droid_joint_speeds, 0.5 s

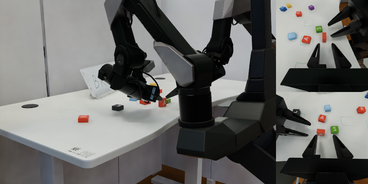R joints 78 142 -70 -15 -59 52, 219 77 45, 84 9 -54, 11 -99 1, 54. L joints -7 132 -26 -38 -63 73, 246 148 40, 0 -90 -43, -100 0 0, 41. Camera -392 1036 283, 61 -77 -20, -78 -62 0

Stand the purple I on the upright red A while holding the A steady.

[-0.40, -0.48, 0.26, 0.32, 0.81, -0.32, 0.44, 0.00, 0.00, 0.00, 0.00, 0.00, 0.00, 0.59]
